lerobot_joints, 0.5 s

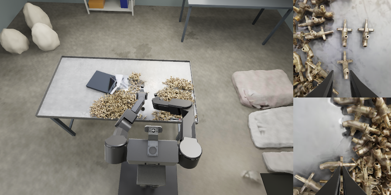R joints -69 9 108 -68 -85 -53 62, 512 -73 41, 17 -25 -95, 24 -93 29, 4. L joints 42 -2 -36 57 22 29 -66, 601 103 57, 45 4 -89, 3 -100 -3, 25. Camera -194 29 1373, 52 2 -86, 5 -100 1
{"right_j1.pos": -69.1, "right_j2.pos": 8.5, "right_j3.pos": 108.2, "right_j4.pos": -67.6, "right_j5.pos": -85.3, "right_j6.pos": -53.0, "right_j7.pos": 61.5, "right_grip.pos": 4, "left_j1.pos": 41.6, "left_j2.pos": -2.4, "left_j3.pos": -36.4, "left_j4.pos": 57.4, "left_j5.pos": 21.9, "left_j6.pos": 29.2, "left_j7.pos": -66.3, "left_grip.pos": 25}

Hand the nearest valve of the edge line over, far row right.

{"right_j1.pos": -72.4, "right_j2.pos": 11.0, "right_j3.pos": 105.3, "right_j4.pos": -72.4, "right_j5.pos": -86.8, "right_j6.pos": -52.5, "right_j7.pos": 62.5, "right_grip.pos": 0, "left_j1.pos": 35.8, "left_j2.pos": -11.1, "left_j3.pos": -45.3, "left_j4.pos": 73.7, "left_j5.pos": 13.9, "left_j6.pos": 22.9, "left_j7.pos": -64.7, "left_grip.pos": 27}
